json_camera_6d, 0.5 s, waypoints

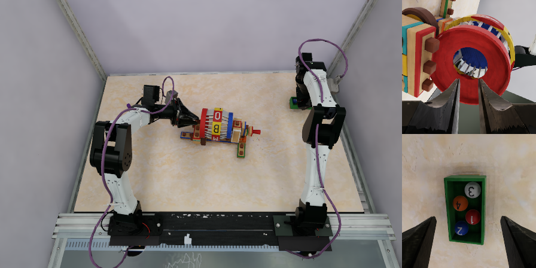R 465 -155 1101, 55 29 78, -6 95 -31, 83. L -26 -59 979, 93 2 36, 27 -67 -69, 22. Camera 959, -4 -50 -87
{"right": {"position": [0.465, -0.155, 1.101], "rotation": [0.835, -0.121, -0.537, -0.063, 0.948, -0.312], "gripper": 0.083}, "left": {"position": [-0.026, -0.059, 0.979], "rotation": [-0.230, -0.740, 0.633, 0.275, -0.673, -0.687], "gripper": 0.022}}

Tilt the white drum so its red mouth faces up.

{"right": {"position": [0.465, -0.156, 1.100], "rotation": [0.835, -0.120, -0.538, -0.063, 0.949, -0.310], "gripper": 0.083}, "left": {"position": [-0.007, -0.062, 0.982], "rotation": [-0.248, -0.749, 0.615, 0.263, -0.663, -0.701], "gripper": 0.022}}
